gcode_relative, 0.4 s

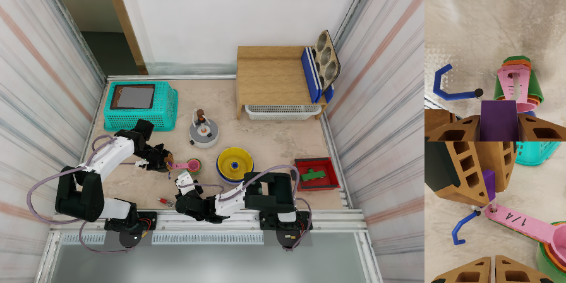R 147 108 71, 80 50 -35, 53 -85 1, 0. L 205 153 86, -6 -57 -82, 100 -9 -1, 21. Camera -168 -28 960, 48 1 -88, 0 -100 -1

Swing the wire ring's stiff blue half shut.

T2 G91 G1 X-0.7 Y-0.2 Z-8.4 A0.0 B0.0 C0.0 S0.0
